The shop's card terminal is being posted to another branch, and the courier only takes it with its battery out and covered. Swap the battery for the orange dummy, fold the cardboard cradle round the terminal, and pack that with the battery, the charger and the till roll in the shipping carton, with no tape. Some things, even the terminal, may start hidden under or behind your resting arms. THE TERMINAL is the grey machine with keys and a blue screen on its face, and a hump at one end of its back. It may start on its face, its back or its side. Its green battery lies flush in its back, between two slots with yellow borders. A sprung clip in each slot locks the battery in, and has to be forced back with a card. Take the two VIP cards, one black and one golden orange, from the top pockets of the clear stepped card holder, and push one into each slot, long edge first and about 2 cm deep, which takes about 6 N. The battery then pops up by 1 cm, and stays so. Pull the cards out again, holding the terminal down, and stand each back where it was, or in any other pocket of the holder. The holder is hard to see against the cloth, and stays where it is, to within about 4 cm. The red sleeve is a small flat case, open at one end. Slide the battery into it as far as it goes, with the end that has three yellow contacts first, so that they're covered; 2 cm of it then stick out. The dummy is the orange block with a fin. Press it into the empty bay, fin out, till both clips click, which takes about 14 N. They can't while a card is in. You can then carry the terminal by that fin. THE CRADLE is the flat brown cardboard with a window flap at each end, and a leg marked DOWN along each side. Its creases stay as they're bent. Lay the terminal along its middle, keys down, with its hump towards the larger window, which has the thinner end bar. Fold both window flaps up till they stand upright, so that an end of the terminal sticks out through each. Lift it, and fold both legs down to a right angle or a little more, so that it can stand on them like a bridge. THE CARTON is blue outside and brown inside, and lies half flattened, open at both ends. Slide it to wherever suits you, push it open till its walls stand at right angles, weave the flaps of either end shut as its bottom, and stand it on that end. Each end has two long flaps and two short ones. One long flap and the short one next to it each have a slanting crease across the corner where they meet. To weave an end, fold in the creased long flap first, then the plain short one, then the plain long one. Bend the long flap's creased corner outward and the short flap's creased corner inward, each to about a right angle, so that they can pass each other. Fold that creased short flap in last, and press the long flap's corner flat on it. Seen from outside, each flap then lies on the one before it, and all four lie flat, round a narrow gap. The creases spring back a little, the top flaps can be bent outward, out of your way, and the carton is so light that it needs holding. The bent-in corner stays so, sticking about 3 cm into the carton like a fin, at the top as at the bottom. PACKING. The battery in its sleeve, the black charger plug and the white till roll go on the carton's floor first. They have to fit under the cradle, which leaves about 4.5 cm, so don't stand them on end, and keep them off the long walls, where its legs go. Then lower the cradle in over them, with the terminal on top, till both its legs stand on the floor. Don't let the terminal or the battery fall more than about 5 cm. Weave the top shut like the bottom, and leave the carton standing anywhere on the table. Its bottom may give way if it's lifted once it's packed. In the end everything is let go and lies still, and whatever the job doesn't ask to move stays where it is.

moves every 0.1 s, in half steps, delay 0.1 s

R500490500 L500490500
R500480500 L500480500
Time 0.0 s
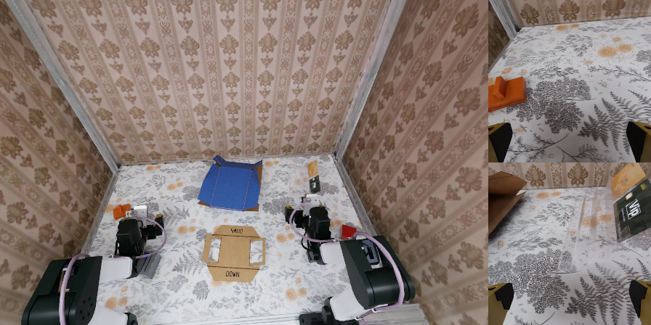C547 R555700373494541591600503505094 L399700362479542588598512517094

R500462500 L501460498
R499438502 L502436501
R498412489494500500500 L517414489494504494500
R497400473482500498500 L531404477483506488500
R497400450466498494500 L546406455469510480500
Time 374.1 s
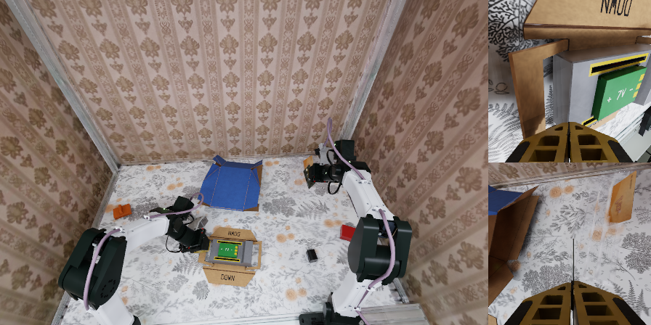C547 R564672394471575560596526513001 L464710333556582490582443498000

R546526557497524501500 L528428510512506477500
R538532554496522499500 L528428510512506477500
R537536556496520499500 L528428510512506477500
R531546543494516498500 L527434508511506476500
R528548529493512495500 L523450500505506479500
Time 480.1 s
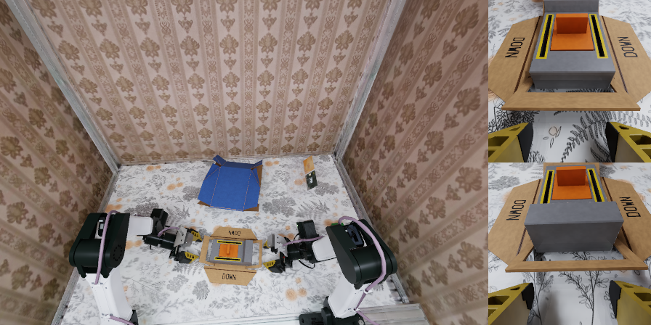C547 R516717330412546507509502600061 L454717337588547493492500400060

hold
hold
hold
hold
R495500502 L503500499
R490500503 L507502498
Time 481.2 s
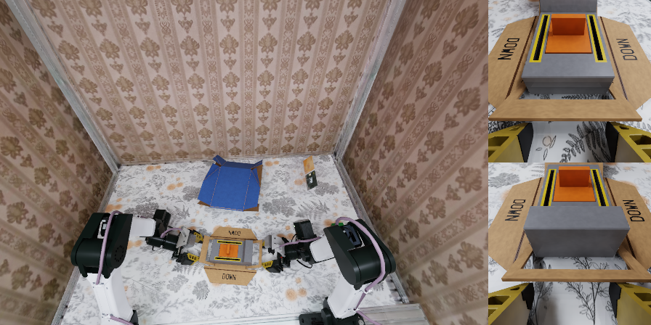C547 R514717330412548507508500600061 L456717336588547492491498400060

R487496506 L512488508
R487494506 L511484510
R487492506 L511482510
R487490508 L512478508506500500500
R487488508 L512476508506500500500
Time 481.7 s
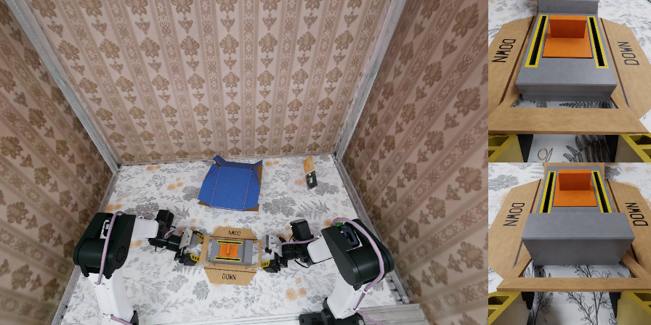C547 R512717330413548507508501600061 L459718335588547491491496400060

R486486510 L511474510509500499500
R485484512 L513472511509500499500
R485480514503504503500 L513470511511498500500
R484478515503504503500 L513468511511498500500
R484476515505504504500 L512468513511498500500
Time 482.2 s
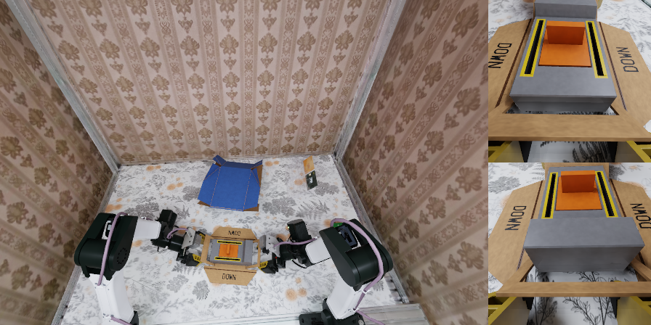C547 R510717329413549506508503600061 L462718334588547489491494401060

R483474517507504505500 L512470515511498500500
R486474521509504505500 L507474515511500500500
R491474520509504505500 L504476514511500500500
R493474521509504505500 L501476515513500500500
R493474519509502505500 L501476515513500500500
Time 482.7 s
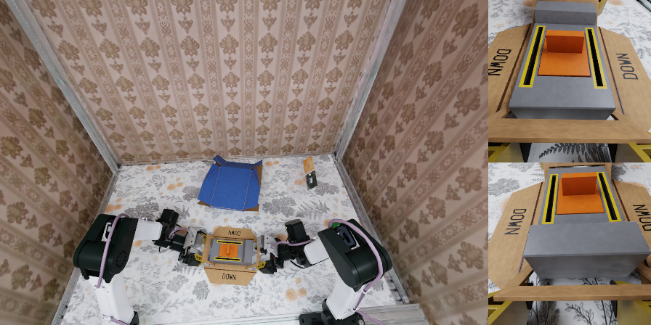C547 R508717329413550506509504600061 L463717334588546489491494401060

R493474519509502505500 L501476515513500500500
R493474519509502505500 L501476515511500500500
R493474519509502505500 L501476515511500500500
R493474519509502505500 L500480513511500500500
R493474519509502505500 L500482513509500499500
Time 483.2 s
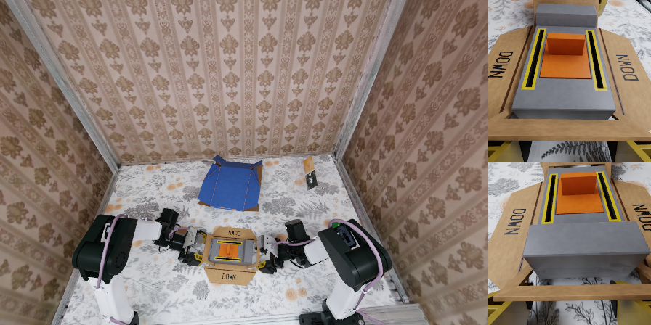C547 R508717329413550506509504600061 L463716335588546490491495401060

R494478517509502505500 L500482513509500499500
R495484513505502504500 L500482513509500499500
R497492508 L500482513509500499500
R498494506 L500482513509500499500
R498494506 L500484511509500499500
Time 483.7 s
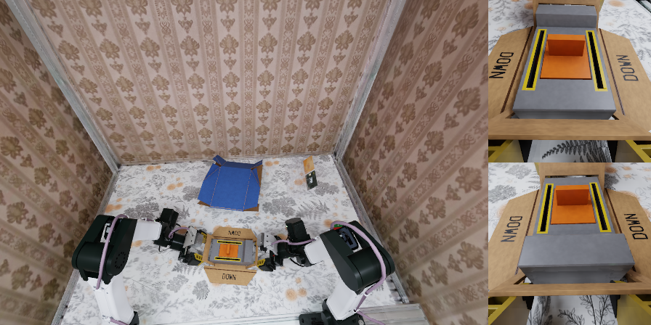C547 R508715331413548508510502600061 L463715335588546490491496400060

R498494506 L500488511506500500500
R498494506 L499494508
R498496506 L500498506
R499496504 L500498506
L500498506
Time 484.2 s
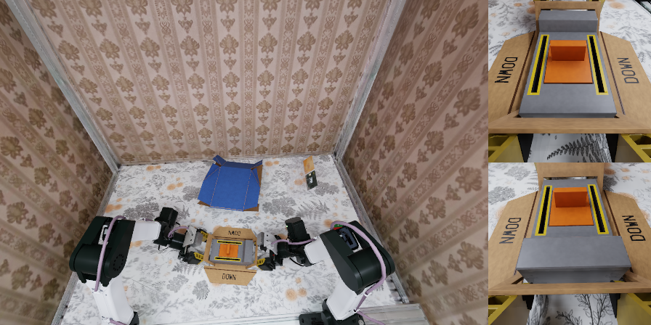C547 R508714331412548508510501600061 L463714335588546491491498400060

L500498506
L500498506
L500498506
L500498506
L500498506
L500498506
L500498506
L500498506
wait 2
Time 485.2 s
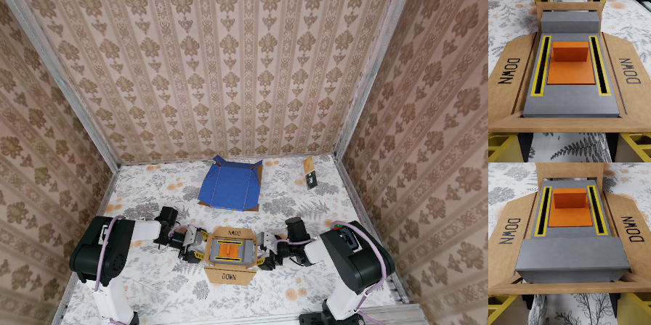C547 R507714332412548508510501600061 L463714336588546491491499400060

hold
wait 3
R497498501500500500532 L501500498500498500533
R496496501500500500532 L503498499500498500533
R494494500500500500518 L507496498500500500517
R492496497 L508498496
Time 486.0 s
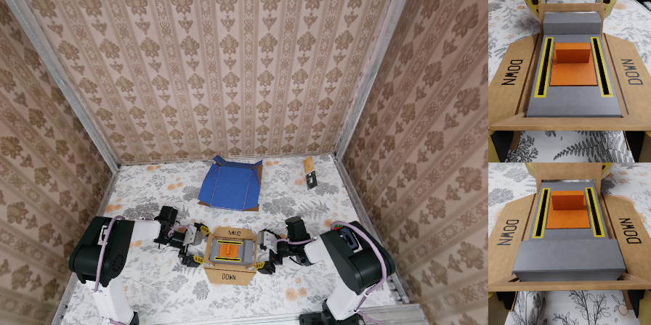C547 R507713332412547509510500599092 L463713337588546492491500400092

R491496497 L510498495
R490498499 L510496495
R490496499 L510496497
R492496499 L510496497
R492496499 L510498497
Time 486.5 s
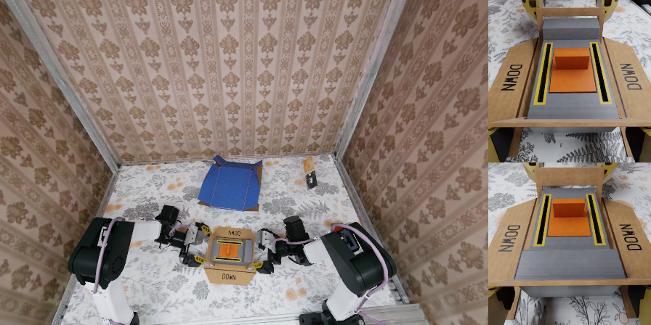C547 R506712332412547509510500600092 L465712336588546492491500400092

R492498499 L510496497
R492500499 L510496497
R492500499 L510498497
R492498499 L510498497
R492498499 L510498497
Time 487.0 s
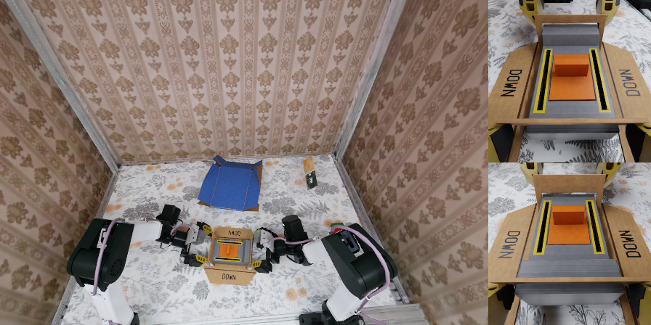C547 R504710332412546509510500600092 L466710336588546491491499400092

R492498499 L510498497
R494500498 L510500497
R494502498 L510500497
R492502497 L510500497
R492502497 L510500495
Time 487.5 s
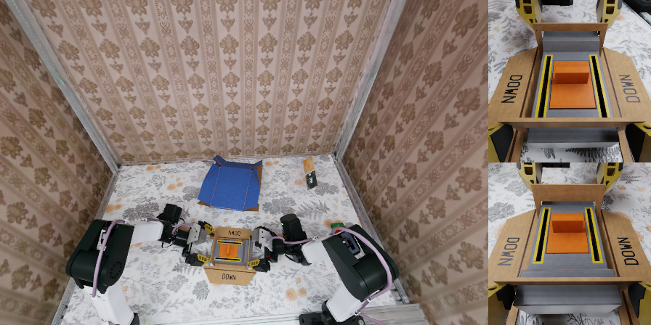C547 R502709333412546509509499600092 L468709336589546491490499400092

R492502497 L508500496
R494500498 L508502496
R495502496 L508502496
R497506497 L506504496
R499510496495500496500 L504506495
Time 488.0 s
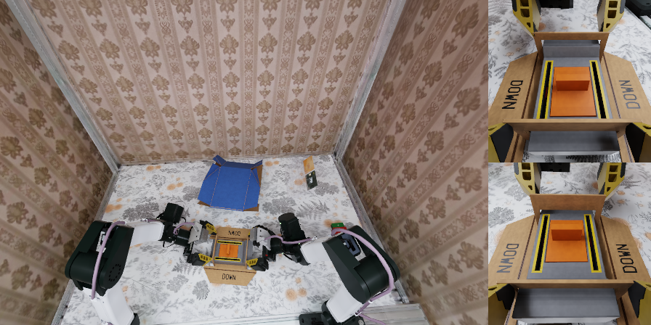C547 R501707333411545509509498600092 L469708336589546491490499400092

R502512494495500496500 L501508496
R502512494495500496500 L501508496
R502512494495500496500 L501508496
R502512494495500496500 L501508496
R502512494495502496500 L501508496
R502512494495500496500 L501508496
R502512494495500496500 L501508496
R502512494495500496500 L499508496
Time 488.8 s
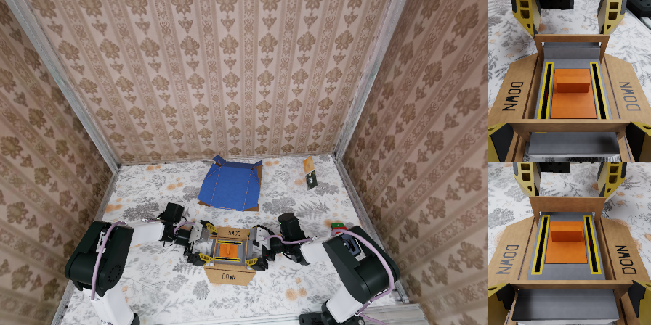C547 R501707333411545509509498600092 L470707336589546491491499400092

R502512494495500496500 L498508495
R502512494495500496500 L498508495
R502512494495500496500 L498506493
R501510496 L498506493
R501508496 L498506493
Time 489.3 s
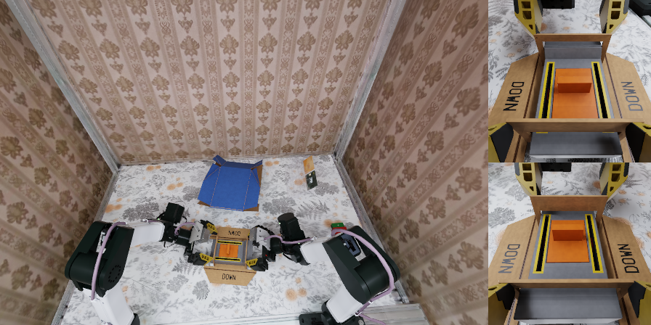C547 R501707333412546509509499600092 L470708336588546492491499400092

R501506498 L498506493
R501506498 L498506493
R503506499 L498506493
R503506499 L498506493
R502506501 L498506493
R500506500 L498506495
R500506500
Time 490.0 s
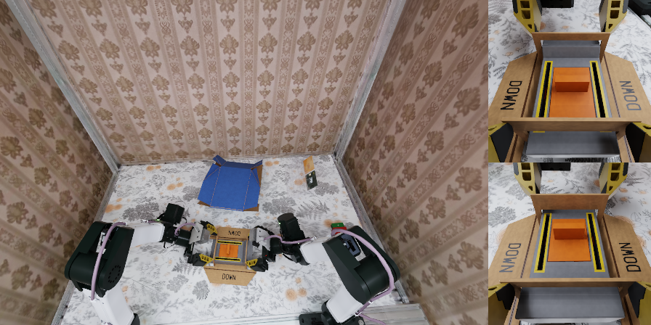C547 R501708333412546508509500600092 L470708336588546491491499400092

R503506499
R503506499
R501506498
R503506499
R503506499
R503506499
R501506498
R501506498
R503506499
R503506499
R501506498
R501506498
R503506499
R503506499
R501506498
R501506498
R501504498
R503506499
R503506499
R501506498
R501506498
R503506499
R503506499
R501506498
R501506498
R501506498
R503506499
R501506498
R501506498
R501504498
R501506498
R501506498
R501504498
R510502497 L491496501
R518498498 L482492502
R534492495 L467484503
R546482495 L452476504
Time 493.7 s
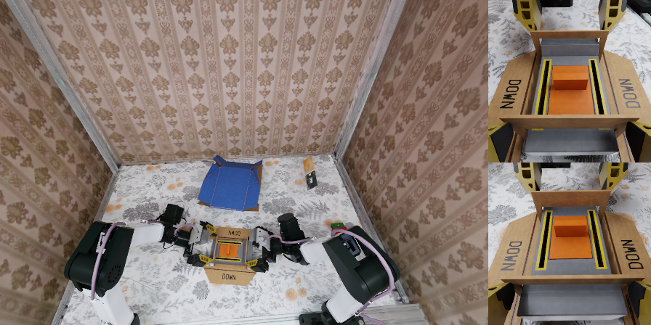C547 R502708332413548508510501600092 L469708335588547492491499400092

R560466485501508498500 L471446504502500513500
R565460466499512496500 L496418501504502525500
R569462448494522492500 L521410495506502538500
R575476438488530485500 L533418491503502546500
R579490439481538481500 L532446488496496552500
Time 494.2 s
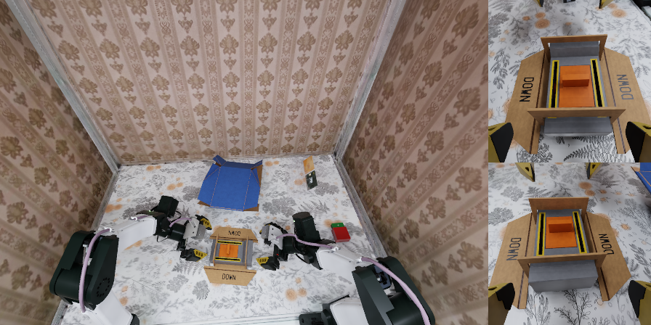C547 R512698331414548520519495598092 L466698337582557494490505401092

R582498442476544479500 L526466488491490556500
R576510448471542479500 L520478490492488559500
R571522451469538480500 L521476495496488558500
R555532460470530483500 L520482497498486559500
R542528470477524488500 L518494496498486559500
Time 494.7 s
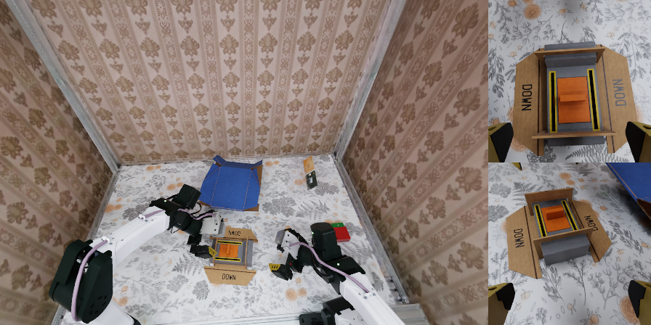C547 R523690324424554535538493592092 L475691335563577494486504401092

R528520482484516492500 L516514497498486561500
R520514492489512494500 L512528496497484563500
R513510498492508497500 L505536498498486554500
R508506501496508499500 L500536500499486544500
R508502503498506499500 L492532504500488536500
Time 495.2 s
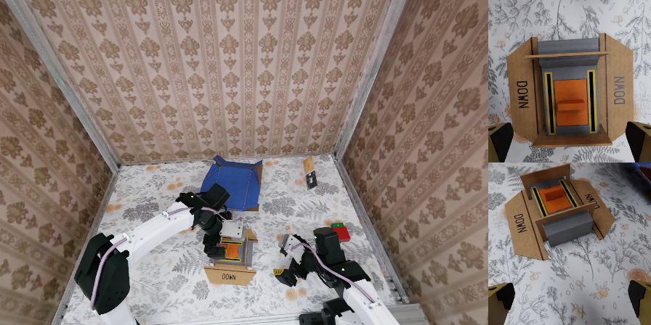C547 R527693320430562536545500589092 L483691334536593497487502401092

R507500505 L495524507503488529500
R505500504 L499518508502490524500
R505500504 L500508506502492518500
R505500504 L498510506500494511500
R505500504 L496512505501494509500
